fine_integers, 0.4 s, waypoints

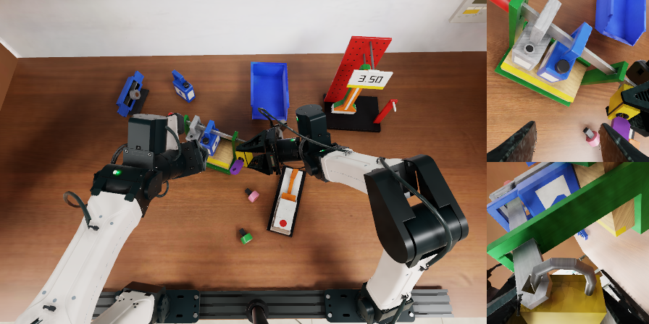R 347 39 112, 1 97 -26, -49 -22 -84, 44. L 324 151 170, 52 -34 -78, 4 -91 42, 48. Camera 56 36 790, 37 1 -93, -1 -100 -1
34740,3937,11198,-17842,4721,3534,4369,32379,15081,17009,26278,2203,7318,4757

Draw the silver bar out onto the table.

34738,3537,10998,-21676,2732,2033,3038,37411,21054,17009,22362,9465,4829,5274
